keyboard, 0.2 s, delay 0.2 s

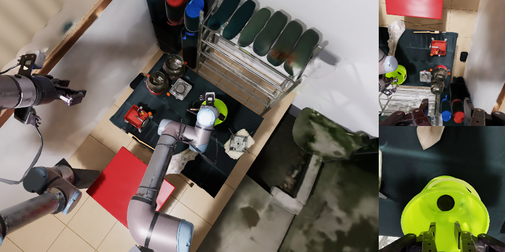R 127 1186 348, 20 92 35, -87 0 48, 32. L -359 688 277, 24 88 40, -85 0 52, 60. Camera 1299, 0 98 22, 100 0 0

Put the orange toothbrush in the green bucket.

R> a1 r7 s2
